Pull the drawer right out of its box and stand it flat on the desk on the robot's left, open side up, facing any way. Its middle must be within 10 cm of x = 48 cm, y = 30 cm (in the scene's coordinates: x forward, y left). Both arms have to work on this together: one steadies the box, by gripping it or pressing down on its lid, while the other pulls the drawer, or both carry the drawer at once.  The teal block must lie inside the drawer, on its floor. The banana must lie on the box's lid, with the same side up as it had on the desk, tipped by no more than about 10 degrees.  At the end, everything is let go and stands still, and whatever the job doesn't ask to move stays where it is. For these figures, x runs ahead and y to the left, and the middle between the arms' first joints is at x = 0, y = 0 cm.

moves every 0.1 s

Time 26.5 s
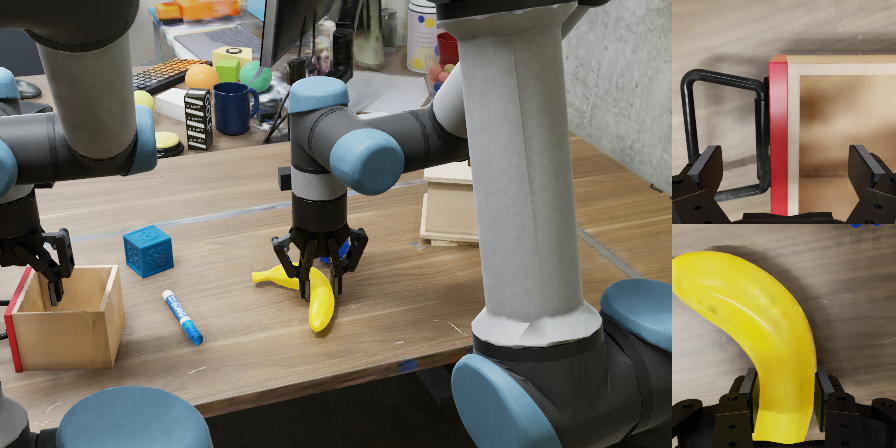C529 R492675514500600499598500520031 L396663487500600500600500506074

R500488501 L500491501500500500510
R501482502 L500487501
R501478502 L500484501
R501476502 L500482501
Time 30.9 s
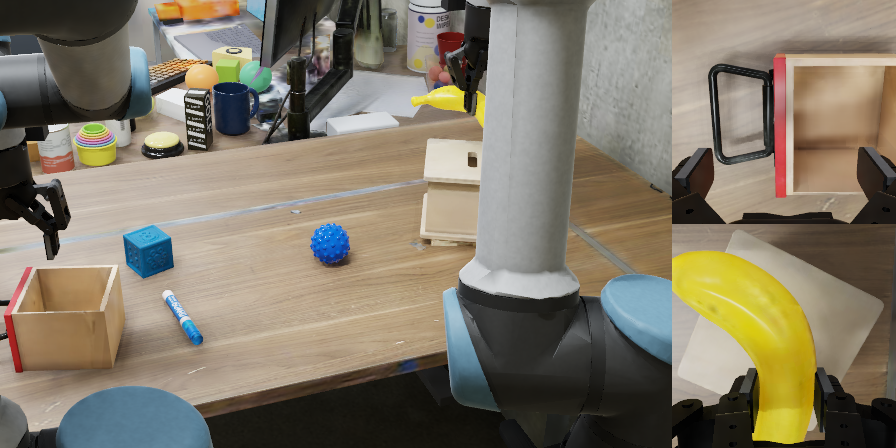C529 R555627571500600500595500532031 L396647488500600500600500506085

R533493512
R518498506
R508501503
R503502501
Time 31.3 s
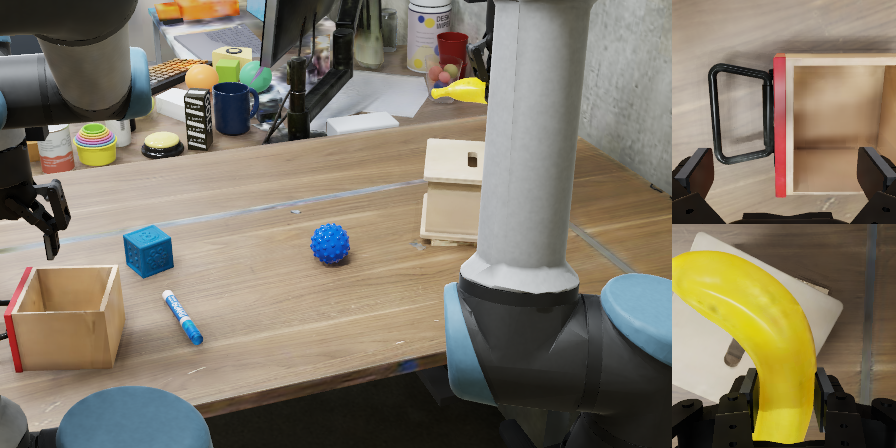C529 R563624575500600500595500533031 L396647488500600500600500506085

R500502500
R498502499
R497501499
R497501499
R497501499
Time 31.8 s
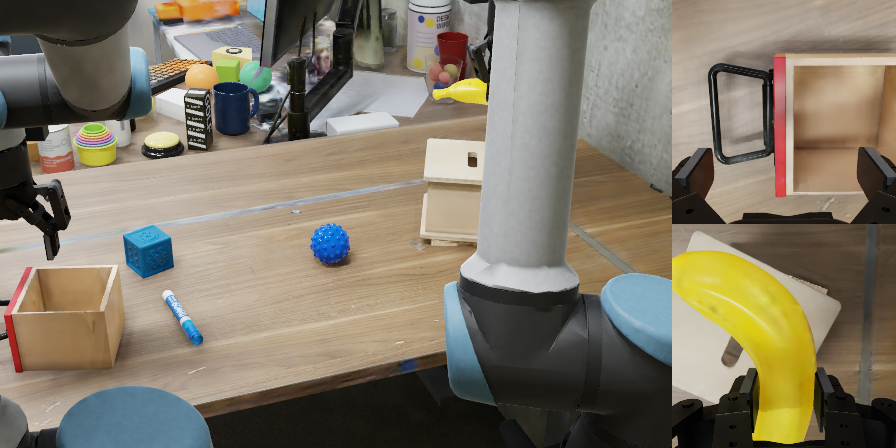C529 R563625575500600499595500533031 L396647488500600500600500506085

R497501499
R498501499
hold
hold
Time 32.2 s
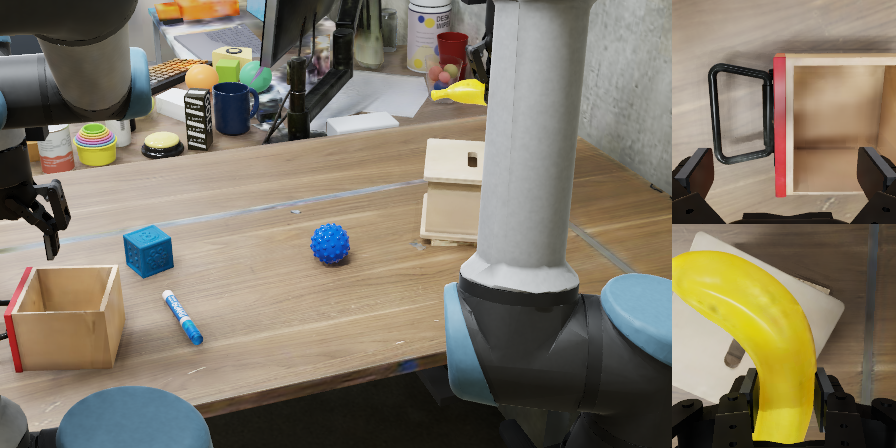C529 R563625575500600499595500533031 L396647488500600500600500506085

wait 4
L501500504500498500500
L505500514500495500500
L511500530500490500500
L518500549500484500500
L527501567500479500500
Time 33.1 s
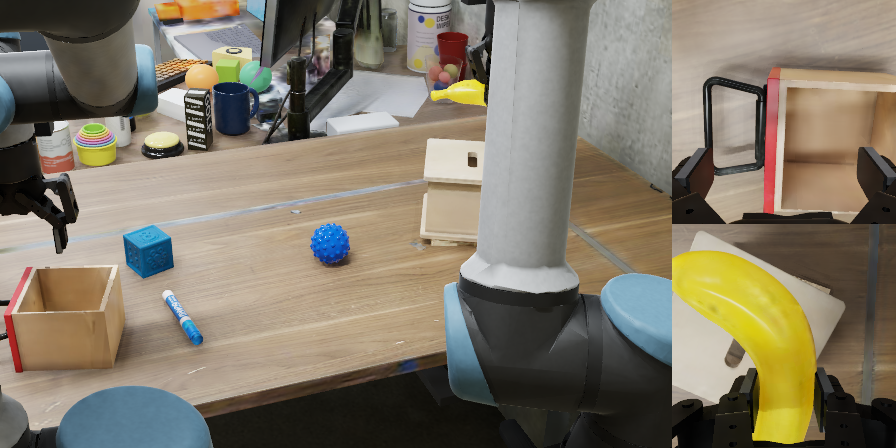C529 R563625575500600499595500533031 L398647493500600500599500513085

L536504582500474500500
L545506592500470500500
L553509596500468500500
L558512596500467500500
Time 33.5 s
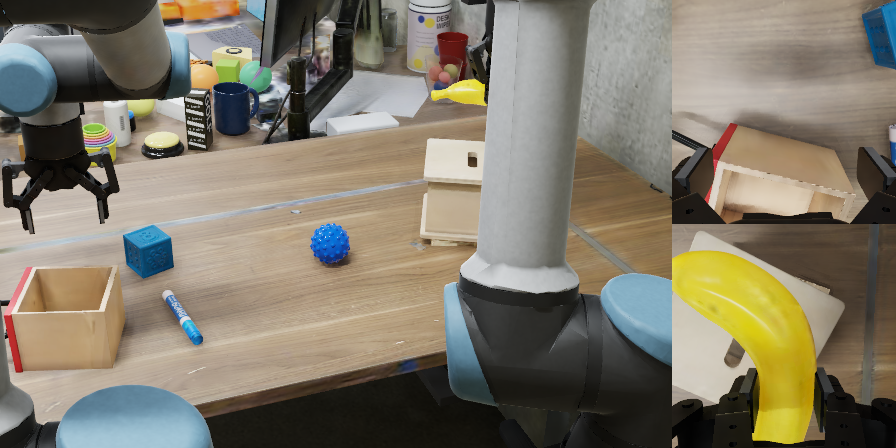C529 R563625575500600499595500533031 L408649514500600500593500536085

L560514590500468500500
L558514581500471500500
L552513567500476500500
L541510550500482500500
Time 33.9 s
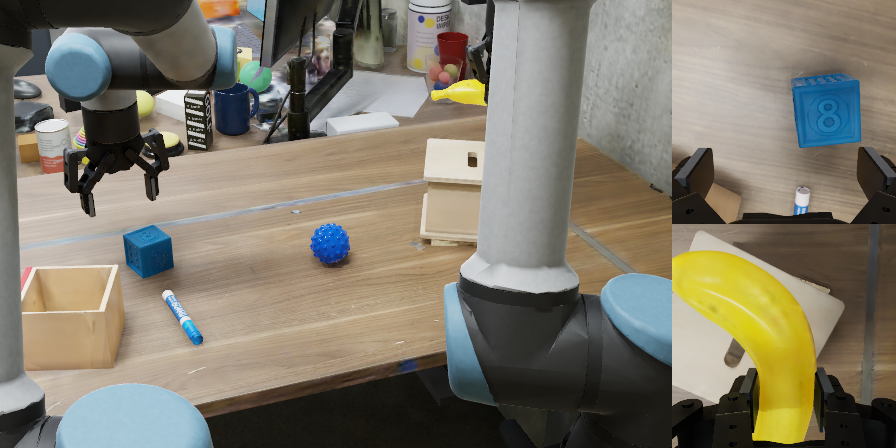C529 R563625574500600499595500533031 L421652533500600500582500558085

L528507532500488500500
L517504519500493500500
L509502510500496500500
L505501505
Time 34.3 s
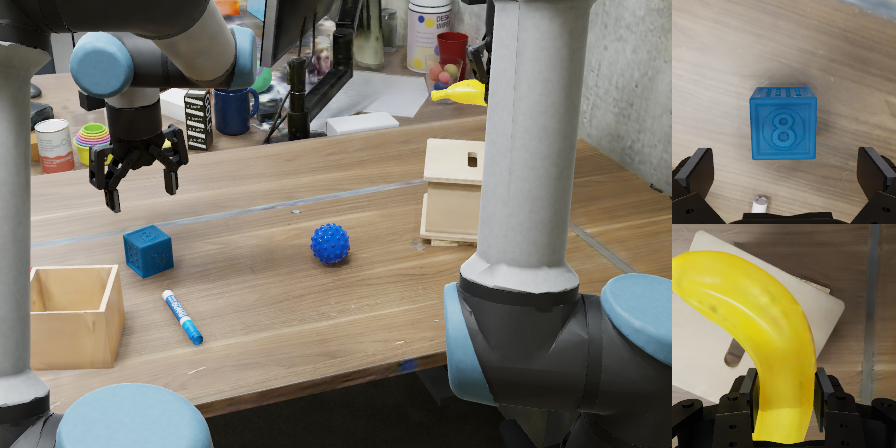C529 R563625574500600499595500533031 L426653539500600500577500564085

L503500503
L502500502
L501499502
hold
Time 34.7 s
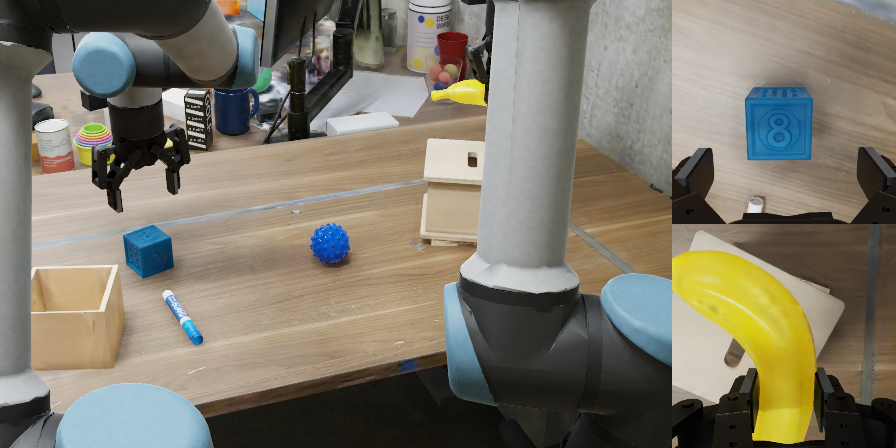C529 R563625574500600499595500533031 L427653540500600500576500564085

hold
hold
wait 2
R500505500 L499504499500501500491
R500511500 L498507498500500500491
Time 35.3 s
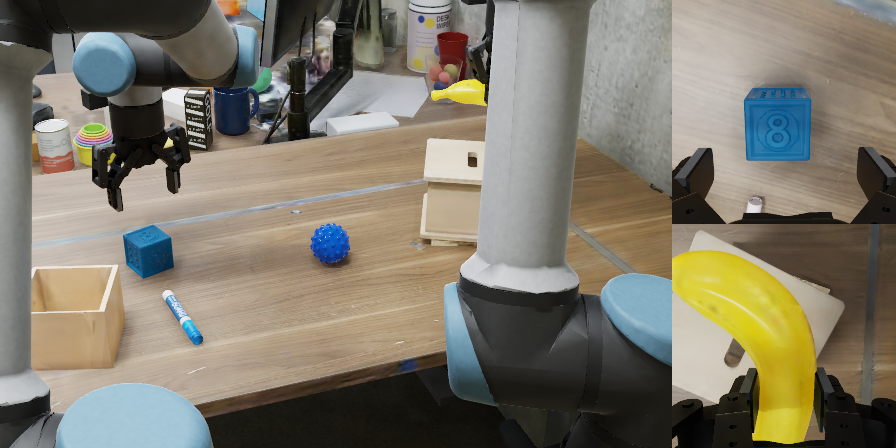C529 R563625575500600500595500533031 L427653540500600500577500564085

R500517500 L497509497500500500491
R500523499 L497511497
R501526499 L496512496
R500523499 L496511496
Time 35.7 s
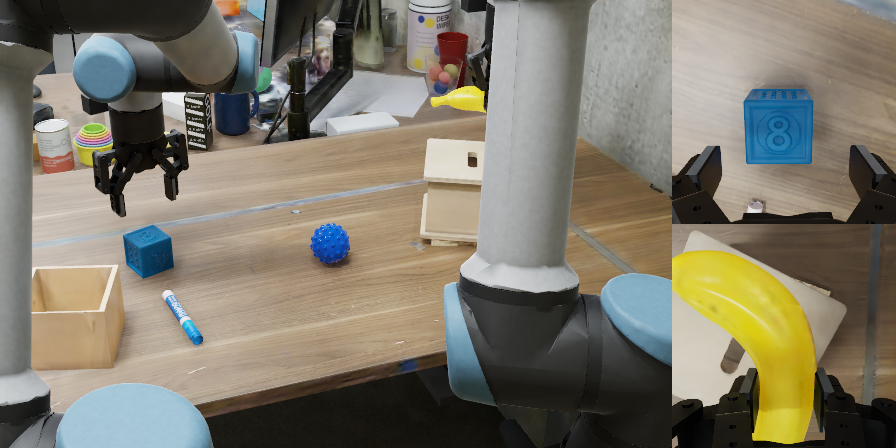C529 R563629575500600500595500533031 L427655540500600500577500564076

R500522499 L497513497
R500521499 L497514497
R500521498 L497516498
R500520498 L497516498
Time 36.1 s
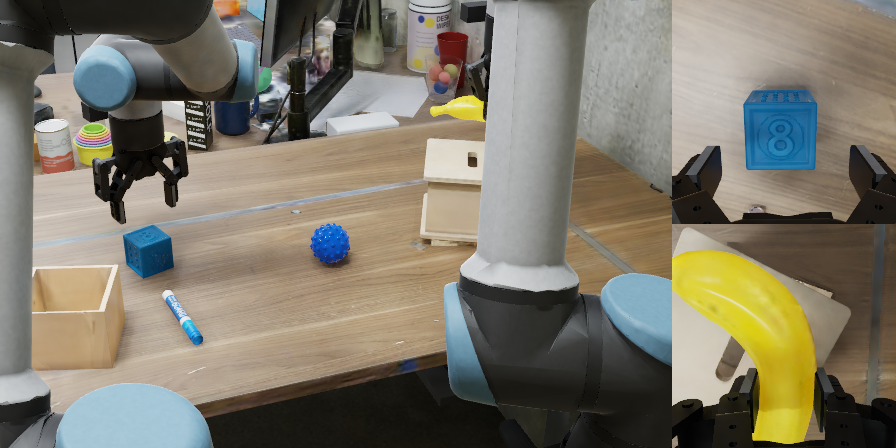C529 R563632575500600500595500533031 L426658540500600500577500564076

R500520498 L498516498
R500519498 L498515498
R500517498 L498514498
R500516498 L498513498
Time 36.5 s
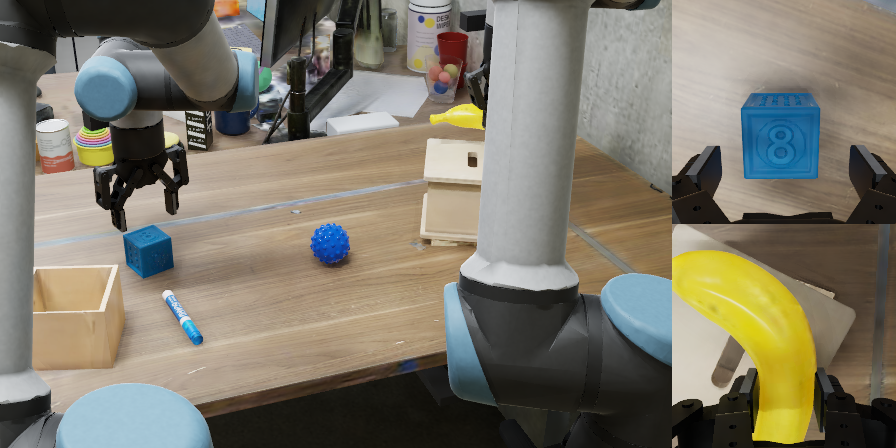C529 R563636575500600500595500533031 L426661539500600500577500564076

R500515498 L498512498
R500514498 L498511498
R500513498 L498510498
R500513499 L498509498
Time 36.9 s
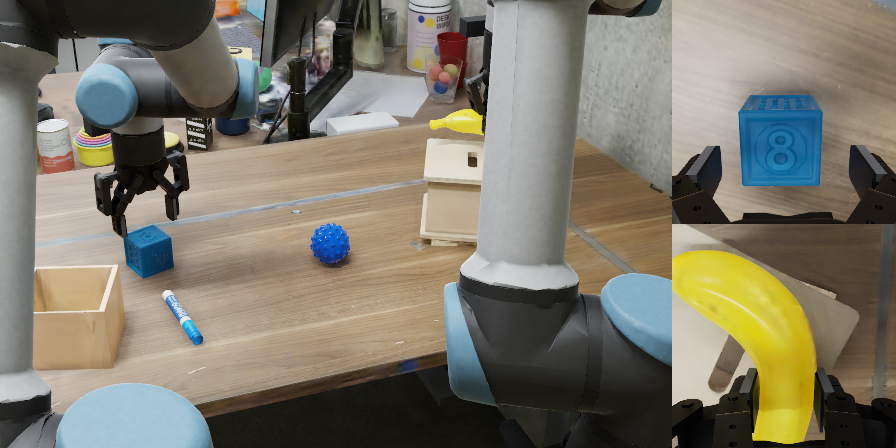C529 R563638575500600500595500533031 L426663539500600500577500564076

R500512499 L498508498
R500511498 L498508499
R500511498 L498507499
R500510498 L498507499
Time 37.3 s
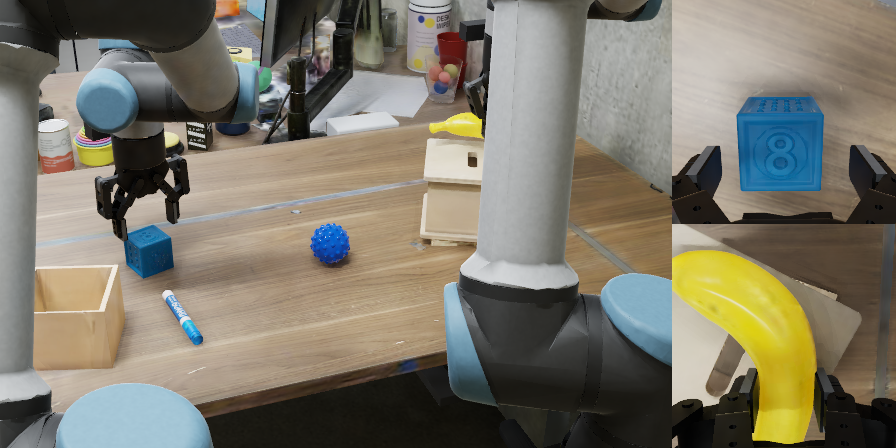C529 R563639575500600500595500533031 L426665540500600500577500564076

R500510498 L498507498
R500510498 L498506498
R500510498 L498506498
R500509498 L498506498
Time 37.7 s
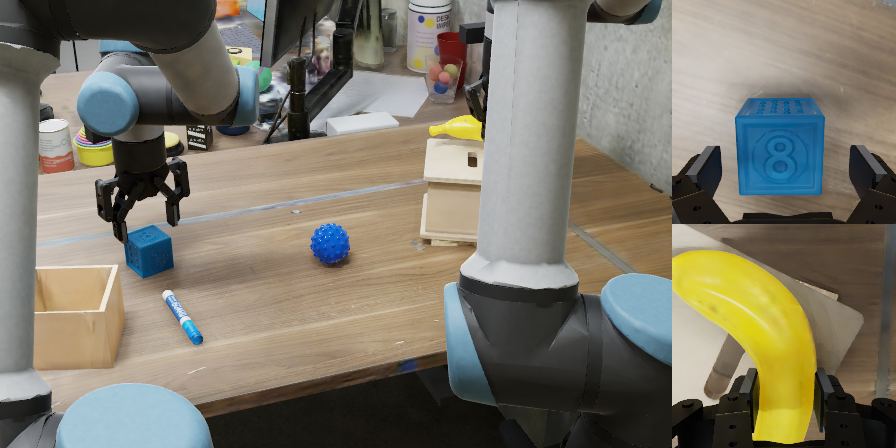C529 R563641575500600500595500533031 L426666540500600500577500564076

R500509498 L498506498
R500509498 L498506498
R500509498 L498506498
R500510498 L498506498
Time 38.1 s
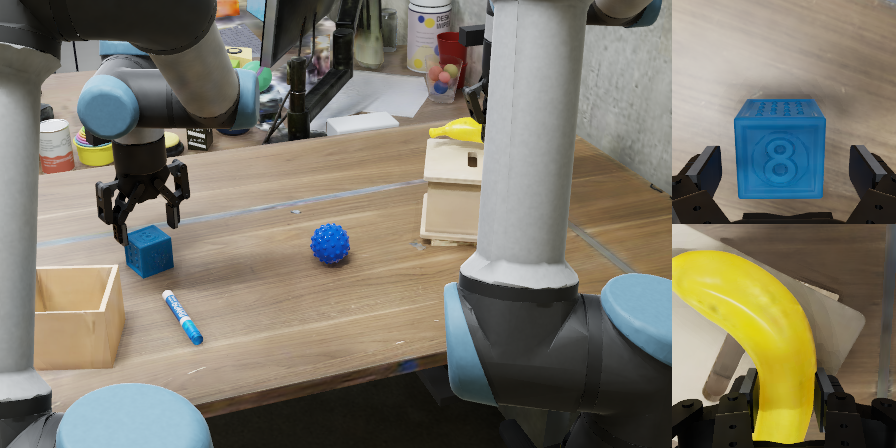C529 R563642575500600500595500533031 L426667540500600500577500564076

R500509498 L498505498
R500508498 L498504498
R500507498 L498503498
R500506498 L498503498
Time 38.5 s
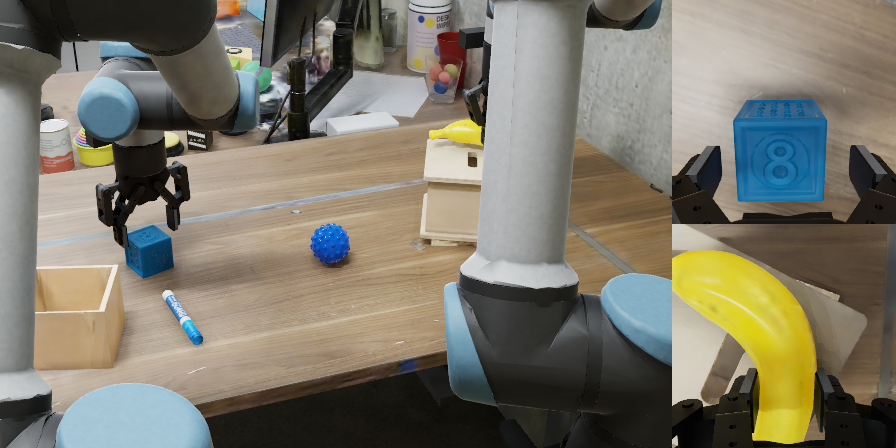C529 R563643575500600500595500533031 L426668539500600500577500564076

R500505498 L498502498
R500504499 L498502499
R500502499
hold
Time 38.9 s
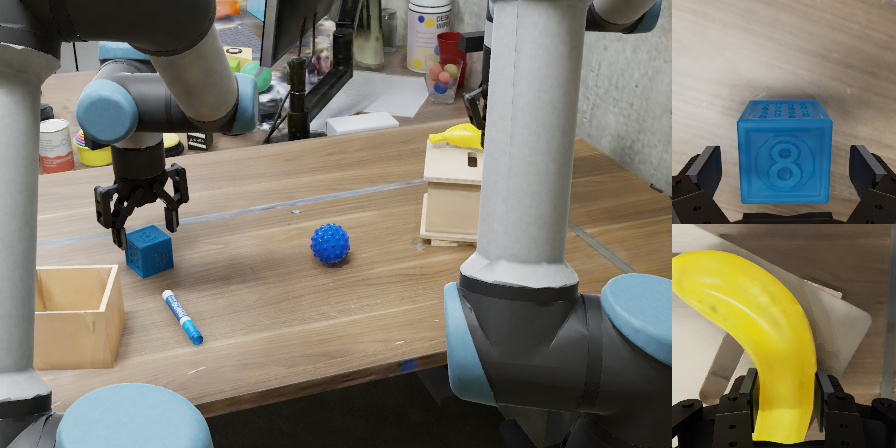C529 R563644574500600499595500533031 L426668539500600500576500564076

hold
hold
hold
R500498501501500500540 L501499500500500500460
R500498501501500500540 L500499500500500500460
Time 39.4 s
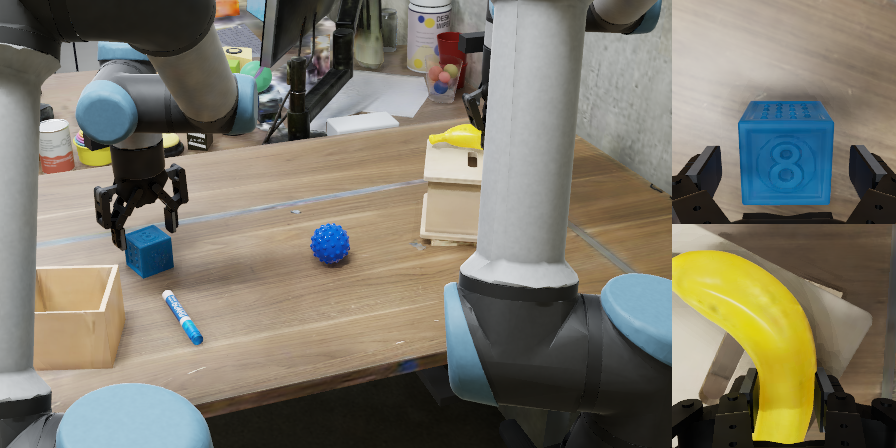C529 R563644574500600499595500533031 L426669539500600500576500564076

R500498501501500500540 L500499500500500500460
R500499500500500500540
R500499500500500500537 L500499500500500500471
R500499500500500500521 L500499500500500500484
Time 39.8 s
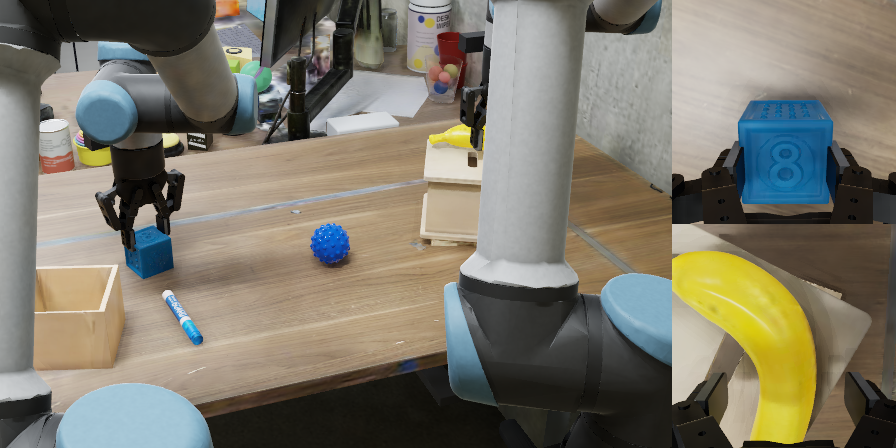C529 R563644574500600500595500533070 L426669539500600500576501564045

R500499500500500500506 L500499500501500500489
L500499500501500500489
R500494500 L500493500501500500489
R500488500 L500487501
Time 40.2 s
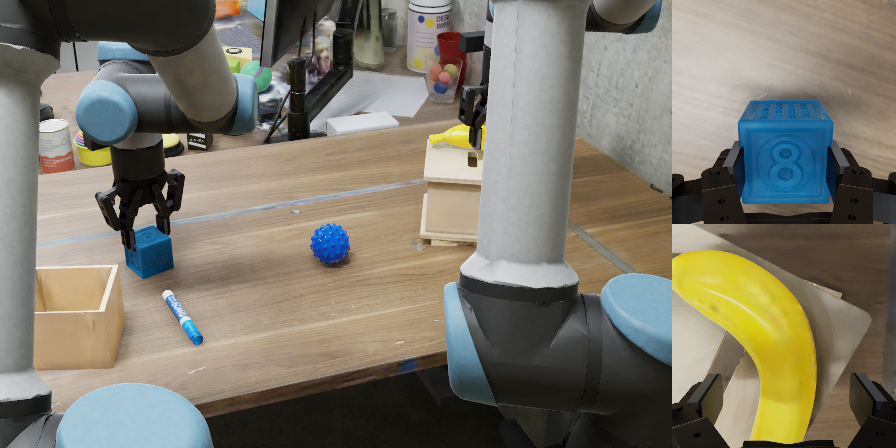C529 R563644574500600500595500533075 L426668539500600500576500564045

R500483500 L500481501
R500479501 L500478500
R500478501 L500475501
R500477501 L500474501
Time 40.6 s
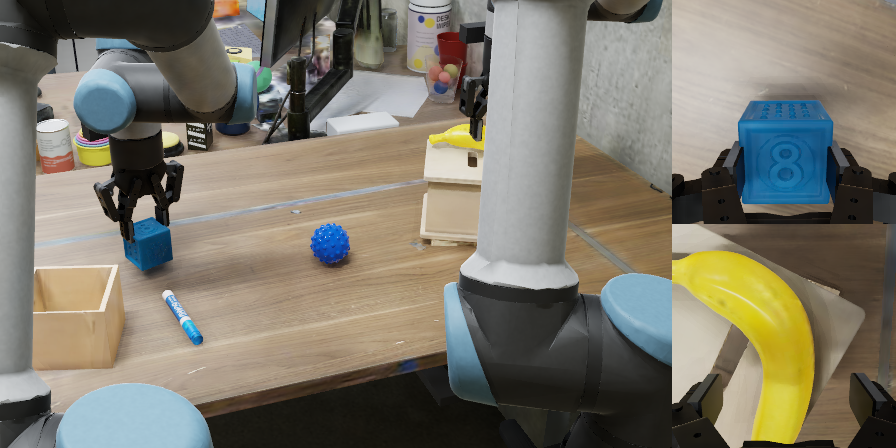C529 R563639574500600499595500533075 L426664539500600500576500564045

R500481501 L500478501
R500481501 L500478501
R500480502 L500477500
R500479502 L500476500
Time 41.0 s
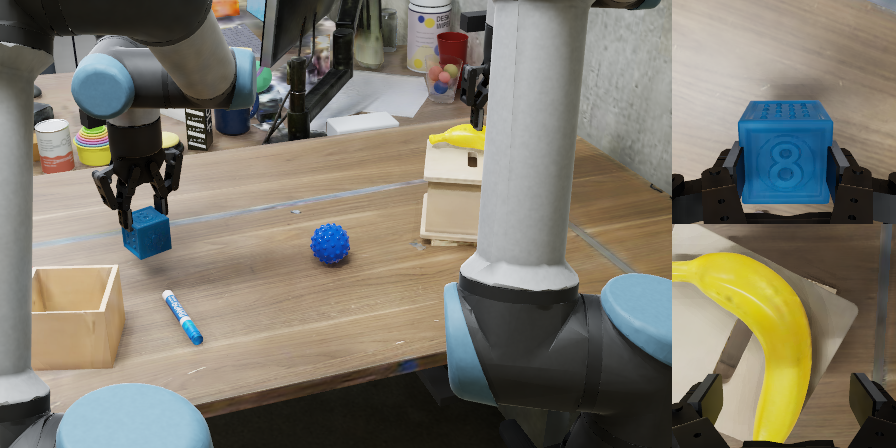C529 R563635574500600499595500533075 L426659539500600500576500564045

R500477502 L500474500
R500476502 L500473499
R500476501 L499472499
R500481501 L499478500
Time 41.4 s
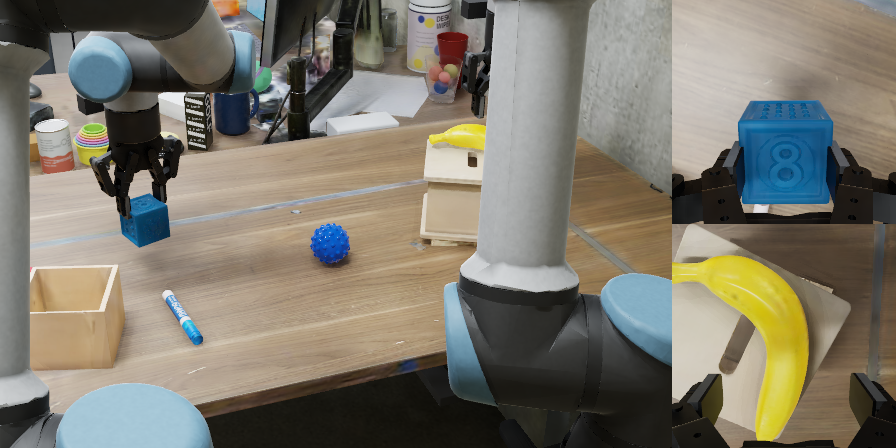C529 R563630574500600499595500533075 L426654538500600500576500564045

R500481501 L499478498
R500480501 L498478497
R500479502 L498477496
R500477502 L498475495
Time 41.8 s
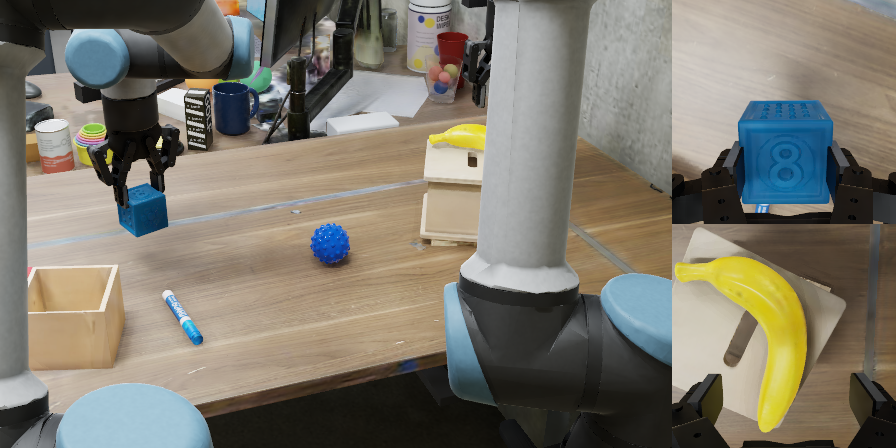C529 R563626574500600499595500533075 L425649537500600500576500564045

R500476502 L497474494
R500476501 L497474494
R500481501 L498479495
R500486501 L498484497
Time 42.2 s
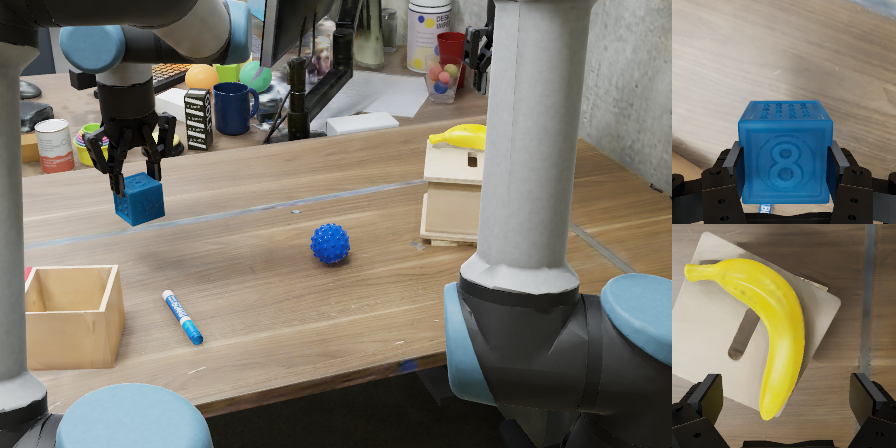C529 R563620574500600499595500533075 L425644536500600500576500564045

R500491501 L499490499
R500495501 L499493500
R500497502 L499495501
R500498502 L499496501
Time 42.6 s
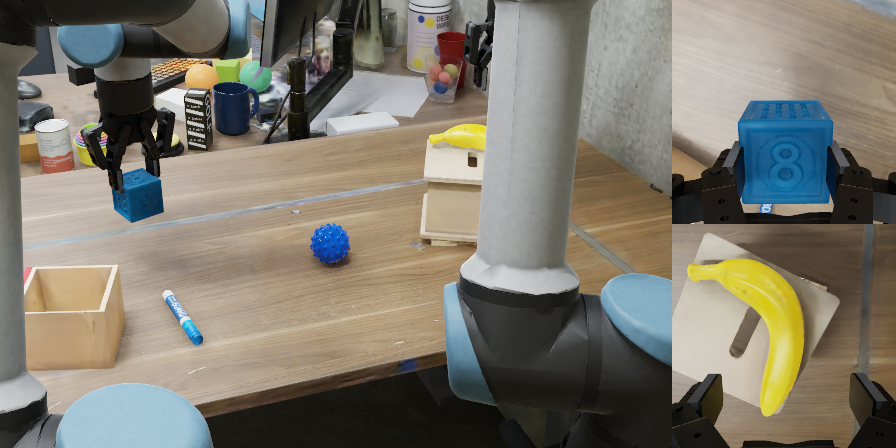C529 R563619574500600499595500533075 L425642535500600500576500564045

R500498502 L499497501
L500498501
hold
hold
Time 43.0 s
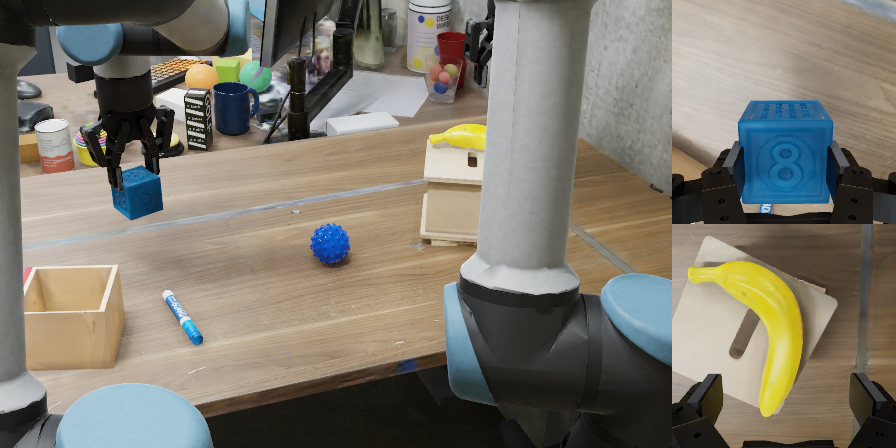C529 R563618575500600500595500533075 L425641536500600500576500564045

hold
R500502499
R500502499
R500502499
R500502499
R500502499 L496500490
L485498464499497500490
L472497429499494500490
L461499393500490500490
L458503368500488500490
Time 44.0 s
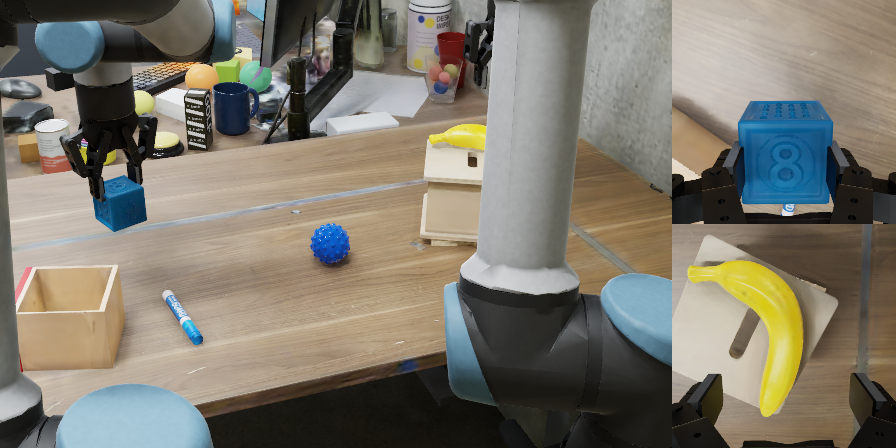C529 R563619574500600500595500533075 L419641522500600500574500567045

L467505391500490500490
L472509393500491500490
L480510415500493500490
L487508439500495500490
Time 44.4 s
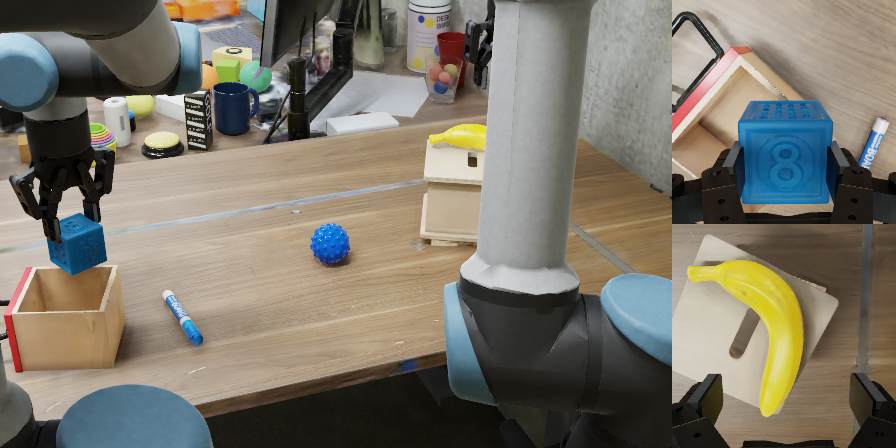C529 R563619574500600500595500533075 L412642496500600500568500573045

L492506461500496500490
L496504478
L498503489
L499502494
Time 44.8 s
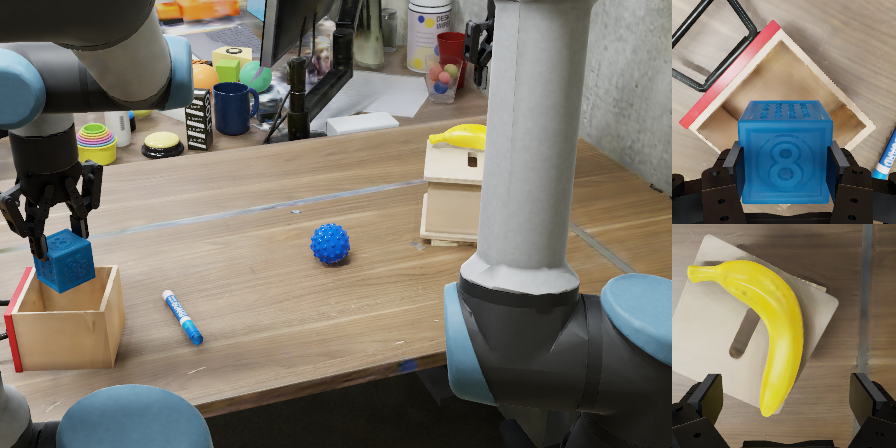C529 R563619574500600500595500533075 L411643489500600500567500575045

L499502497
L499502498
hold
hold
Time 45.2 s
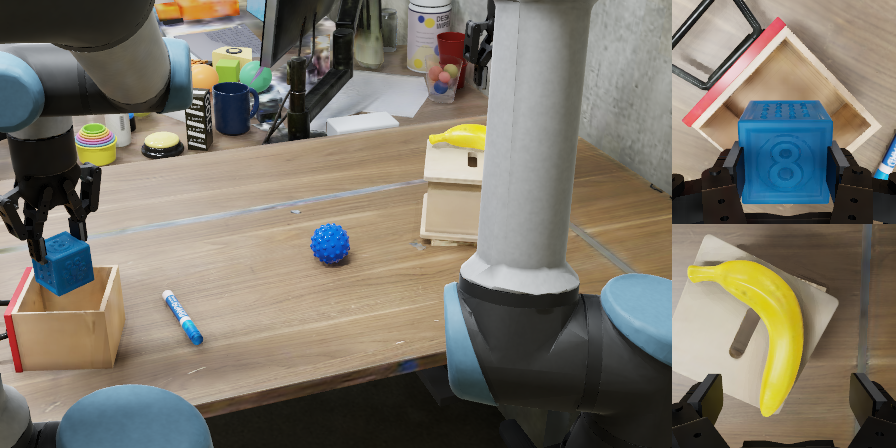C529 R563619574500600500595500533075 L410643488500600500566500575045

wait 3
L501506501
L501512501
L501518501
L501522500
L501524500
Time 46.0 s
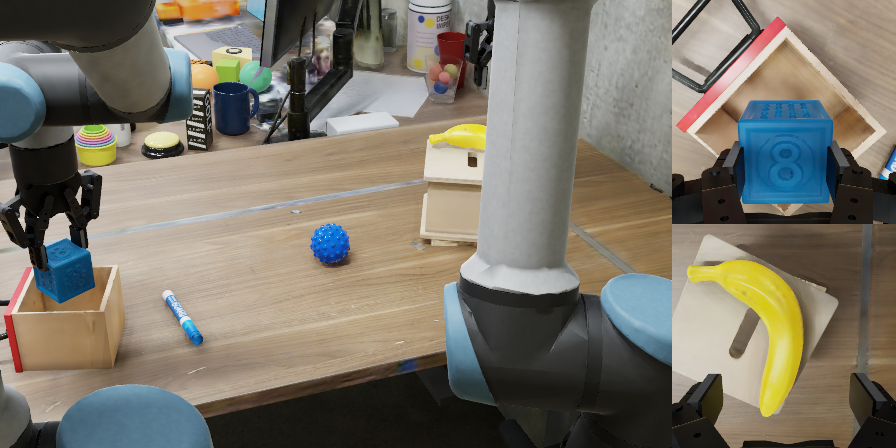C529 R563619574500600500595500533075 L410646489500600500566500575045

L501525500
L501526500
L501525500
L501520500
